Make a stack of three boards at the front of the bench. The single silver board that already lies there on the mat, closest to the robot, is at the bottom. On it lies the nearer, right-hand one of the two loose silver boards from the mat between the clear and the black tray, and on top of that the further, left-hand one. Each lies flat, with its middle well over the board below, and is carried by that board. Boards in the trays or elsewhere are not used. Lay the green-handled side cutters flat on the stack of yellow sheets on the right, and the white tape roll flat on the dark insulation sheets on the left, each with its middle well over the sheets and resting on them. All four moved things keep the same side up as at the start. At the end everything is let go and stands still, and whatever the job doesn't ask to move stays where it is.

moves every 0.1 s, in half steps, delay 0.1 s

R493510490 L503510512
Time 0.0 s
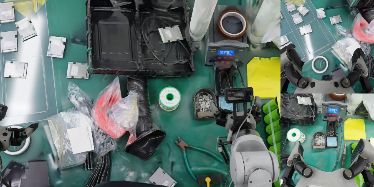C576 R566777315498559581600496505121e570770191 L414773303528559576594499466120e412759183

R487520481498498500500 L506520526498500498500
R474536466494494500500 L511532541492500495500
R469542460494490498500 L513540551486498495500
R467548454492488497480 L516542555482496493500
R467548454490486497480 L518542555481496491500
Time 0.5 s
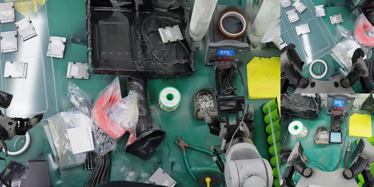C576 R560785307494562578599495511115e570769184 L416782312528565570595492469120e411762193

R467546454488486499465 L516542557481494491495
R467546454488488499476 L516544555484490493495
R467546454488488499463 L518542555486488495493
R467546454490488499475 L520546553486488497495e498502558
R467544454490490501466 L521548551482488497494e496500562
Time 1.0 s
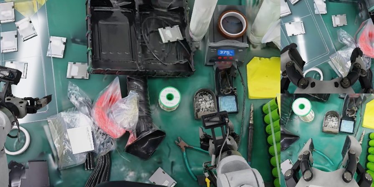C576 R552796296487569571597496522061e571766175 L420793325526574563596483480112e412765211

R467546454488490501478 L517550547480488499500
R467546454488488501487 L521550547476488498494
R469548454490486499500 L523552543472488496500
R469548452490486499500 L523548545468490496500
R469548452488486501500 L523546545466490498500e503472600
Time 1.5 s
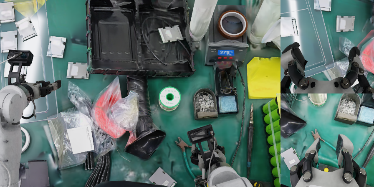C576 R544807285480575563594498533040e572763169 L424807335521586546598478496105e414763230

R469548454490486501500 L523536547464490502500e501460608
R469548454492488499500 L517528543462490507500
R478538463494492498500 L519512547467490512500
R484526475 L527504548467492516500
R493516486 L547504541473494518500
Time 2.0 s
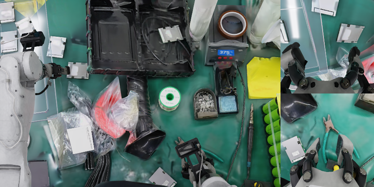C576 R538816277475578557591500541040e573761165 L429814346511598518598487512105e419752254

R493512488 L554506532481496517500
R498506494 L541506517489498509500
R498504496 L533508508494500504500
R498504498 L528512504
R498504498 L536514500496500502500
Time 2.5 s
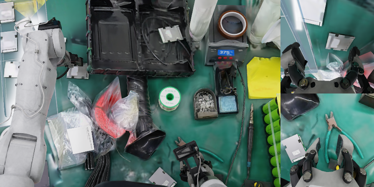C576 R537818275475579556591500541040e572760164 L439816350503600509599496515105e429741268

R500504498 L526510500
L518504503
L514506501
L512506499
L512506499
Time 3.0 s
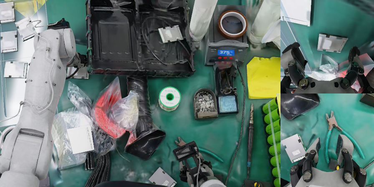C576 R537818275475579556591500541040e572760164 L444818350502600507599497515105e433739270

L510506499
L512504499
L512504501
L510504501e498492506
L508502501
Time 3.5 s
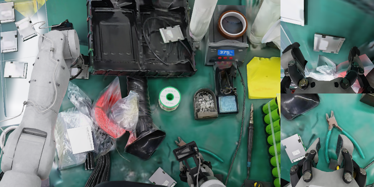C576 R537818275475579556591500541040e572760164 L448819350503600507599496516105e434738270

L494498502
L496498502
hold
hold
hold
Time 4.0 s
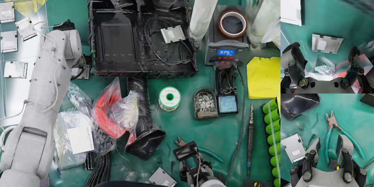C576 R537818275475579556591500541040e572760164 L447819350502600507599497515105e433738270

R496504496 L496512494500498502500
R493508490 L495522488500496502500
R493514490 L495526486
R496516494 L497522492
R498516498 L498514498
R498514498 L502510498
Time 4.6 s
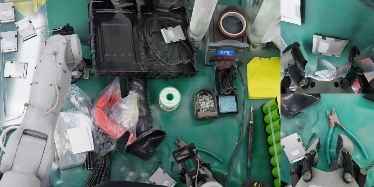C576 R537821274475579556591500541040e572760163 L446824348500600507599498517105e433739269

R498510500 L504502502
R498504500 L506500502
R498500502500500500461 L506498502500500498460
R498500502500500500461 L504498502500500498460
R498500500500500500474 L502498500500500500460
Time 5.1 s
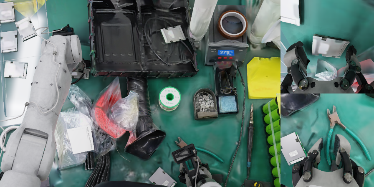C576 R537822274475579556591500540009e572760163 L446824349501600507599498517076e434739270

R498500500500500500492 L502502498500500500460
R498500500500500500492 L502502498500500500460
R500500500500500500492 L502502498498500500460
L502502498498500500460
R502486502 L498488494
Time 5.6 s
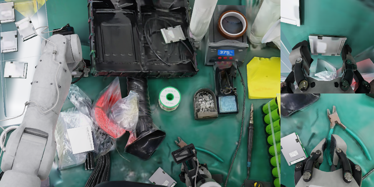C576 R537822274475579556591500540009e572760163 L446824349501600507599498517074e433739269

R504474506 L493474490
R507464510 L484466495
R509462511 L484464497
R507474508 L488478499
R504488506 L492490503
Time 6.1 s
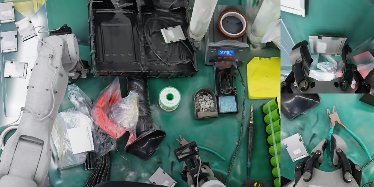C576 R538816275475579556592500540009e572760163 L445818346501600506599497517074e430743266

L494496502
L494496504
L494496504
L494496504
L496496504
L498496504
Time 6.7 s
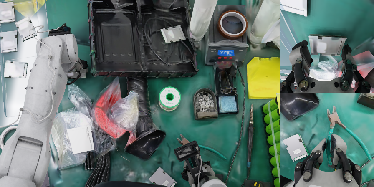C576 R538816275475579556592500540009e572760164 L445818346501600507599498517074e429744266

hold
hold
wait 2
R504484504 L486492507
R509468507 L475486514
R518450523 L463468514506506496490
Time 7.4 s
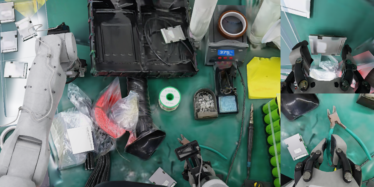C576 R539813276475579556591500540009e573761165 L442816348500600507599499517067e427744265

R522440531502498500492 L457454511509510491460
R527438544504496500492 L469450486515516489460
R529444548 L490452465519524487466
R500500500500500500492 L500500500500500500480
R500500500 L500500500500500500500
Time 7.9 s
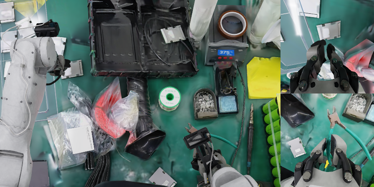C576 R543802283475578557591499542009e576763171 L435808347507599515599492507000e418748259

R498502494 L518486497504506494500
R507490514 L501494492504504498500
R500500502 L500502496
hold
hold
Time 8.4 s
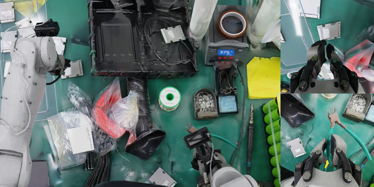C576 R543802282474579556591501542009e575763171 L437805347510598517599489504000e417748259

L500502496
hold
hold
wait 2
L499510510502500498540
L497520520504500498540
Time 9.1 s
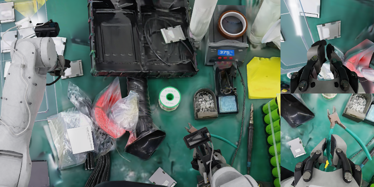C576 R543802282474579555591501542009e575763171 L437807347510598517599489504009e418748260

L502528530508494503540
L508530536513488509540
L505534514501490518540
L501534492487494523529e520478527
L501520492489498517513e510478523
